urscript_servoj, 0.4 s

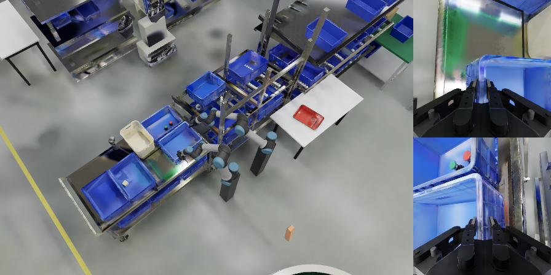R joints -151 -34 51 -139 -75 38, 729 320 685, 33 47 -82, 0 -87 -50, 23. L joints -160 -75 116 -156 -82 -72, 505 669 693, 35 29 -89, 93 2 37, 15. Camera -705 1328 3835, 34 -30 -89, -65 -76 1
servoj([-2.6433, -0.5941, 0.8967, -2.4323, -1.3136, 0.6642]) # right
rq_move(187) # right
servoj([-2.7842, -1.3088, 2.0212, -2.7272, -1.4267, -1.2578]) # left
rq_move(209) # left

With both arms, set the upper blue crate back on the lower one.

servoj([-2.6439, -0.6008, 0.8949, -2.4324, -1.3139, 0.6647]) # right
rq_move(255) # right
servoj([-2.7834, -1.3121, 2.0167, -2.7271, -1.4272, -1.2575]) # left
rq_move(254) # left
